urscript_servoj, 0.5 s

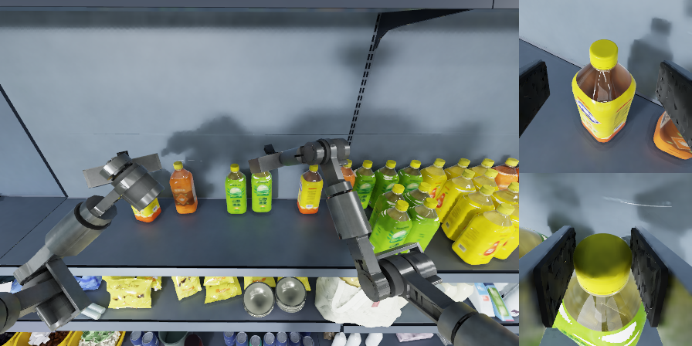R joints 159 -104 -98 -59 11 72 -7, 767 -23 223, 76 37 -54, 44 -90 0, 31. L joints -135 -84 142 -112 21 119 -61, 658 392 261, 75 41 -53, 48 -88 0, 66. Torso joints 407. Base. Head 0 34. Camera 57 0 653, 83 -2 -56, -2 -100 0
servoj([2.7783, -1.8081, -1.7162, -1.0265, 0.1920, 1.2498, -0.1200]) # right
rq_move(171) # right
servoj([-2.3554, -1.4694, 2.4702, -1.9486, 0.3728, 2.0770, -1.0697]) # left
rq_move(76) # left
set_torso([0.407])
set_base([0.000, 0.000, 0.0000])
set_head([0.0000, 0.5926])

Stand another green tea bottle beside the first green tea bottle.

servoj([2.7676, -1.8070, -1.7232, -1.0026, 0.1928, 1.2178, -0.1211]) # right
rq_move(255) # right
set_base([0.000, 0.000, -0.0025])
set_head([-0.0001, 0.5901])
